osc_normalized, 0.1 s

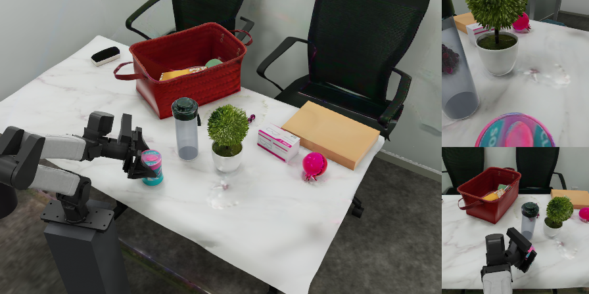R 166 183 58, 89 30 -35, 32 -95 -2, 64. Camera 592 -787 1120, -16 71 -69, 98 22 0

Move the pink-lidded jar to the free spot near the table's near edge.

[0.001, -0.005, -0.001, 0.000, 0.000, 0.000, 0.19]
